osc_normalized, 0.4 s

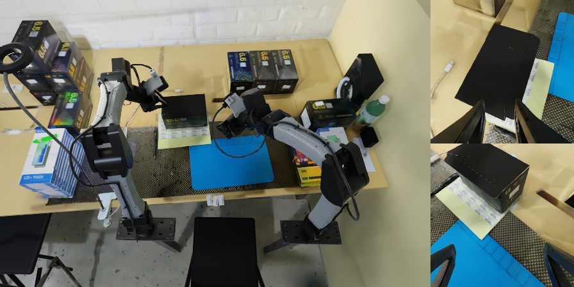R 376 7 163, 45 57 -69, 76 -65 -5, 98. L 444 261 182, 33 -59 -74, -87 -49 0, 34. Camera -139 45 948, 47 1 -89, 2 -100 0

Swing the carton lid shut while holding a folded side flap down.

[0.005, 0.005, 0.019, 0.010, -0.014, 0.001, -1.00, -0.257, 0.155, 0.138, 0.101, 0.059, 0.117, -0.94]
